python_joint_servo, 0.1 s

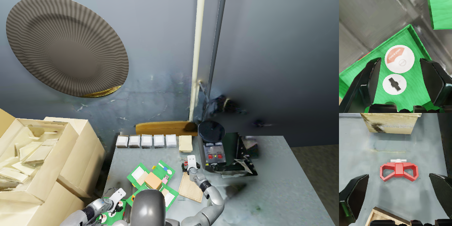R joints -56 -56 51 15 87 25 -23, 391 -212 46, 72 0 -70, 0 -100 1, 81. L joints -94 107 -118 -33 -71 33 -8, 165 227 35, 19 -21 -96, -69 -72 2, 51. Camera -50 -46 1071, 66 -4 -75, -4 -100 1
right.servo_j([-0.969, -0.978, 0.883, 0.268, 1.526, 0.440, -0.399])
right.gripper.move(0.081)
left.servo_j([-1.645, 1.876, -2.066, -0.584, -1.233, 0.576, -0.133])
left.gripper.move(0.051)

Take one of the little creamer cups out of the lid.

right.gripper.move(0.082)
left.servo_j([-1.620, 1.843, -2.088, -0.562, -1.243, 0.535, -0.109])
left.gripper.move(0.050)
